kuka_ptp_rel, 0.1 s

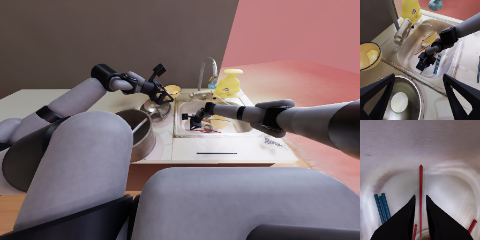R joints -50 19 -68 -67 9 28 -48, 539 -26 -119, 1 34 -94, 100 -4 0, 19. L joints -15 69 3 -139 58 47 -36, 501 120 184, 38 -72 -57, -88 -47 0, 89. Torso joints 628. Base. Camera 63 60 459, 69 0 -72, 0 -100 0

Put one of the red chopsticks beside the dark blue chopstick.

R: PTP_REL {A1 0.02, A2 -0.02, A3 0.06, A4 0.05, A5 -0.03, A6 -0.03, A7 0.00}
R: GRIP(20.1)
